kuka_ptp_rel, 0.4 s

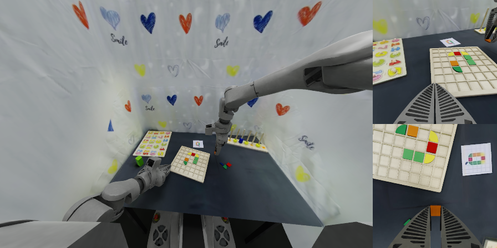R joints 42 -31 -133 -96 62 -47 38, 369 -172 50, 1 1 -100, 99 -15 1, 22. L joints 110 24 -1 -148 -15 50 -7, 275 132 26, 74 -34 -58, -42 -91 -1, 0. Base. Camera -116 25 582, 84 1 -54, 0 -100 0

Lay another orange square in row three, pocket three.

R: PTP_REL {A1 -7.10, A2 13.70, A3 10.97, A4 11.20, A5 12.93, A6 -12.57, A7 -7.97}
R: GRIP(17.3)
